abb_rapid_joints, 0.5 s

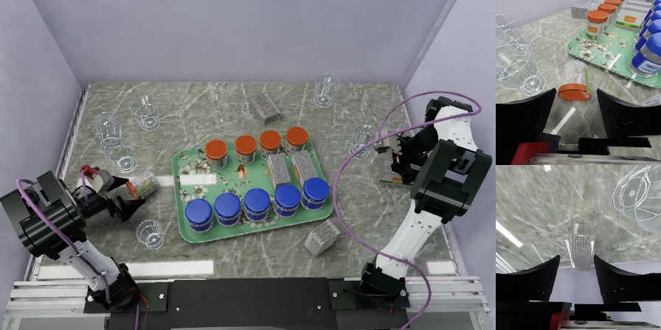R joints -26 115 93 -75 -15 -108, 332 -453 75, 0 28 -96, 99 -14 -4, 72. L joints 37 99 34 -14 80 78, 286 327 46, 63 -75 -18, -76 -65 2, 86. Camera -180 23 962, 51 -2 -86, -2 -100 2
T_ROB_R: MoveAbsJ [-26.1,115.0,93.3,-75.2,-14.9,-108.1], vmax, fine, tool0;
T_ROB_R: g_MoveTo 72.0;
T_ROB_L: MoveAbsJ [37.5,98.7,33.9,-14.5,80.2,77.9], vmax, fine, tool0;
T_ROB_L: g_MoveTo 85.7;

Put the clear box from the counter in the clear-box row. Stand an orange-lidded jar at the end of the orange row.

T_ROB_R: MoveAbsJ [-26.0,116.0,90.3,-70.1,-14.7,-107.8], vmax, fine, tool0;
T_ROB_R: g_MoveTo 71.4;
T_ROB_L: MoveAbsJ [37.3,100.4,32.9,-10.9,79.1,77.5], vmax, fine, tool0;
T_ROB_L: g_MoveTo 86.4;
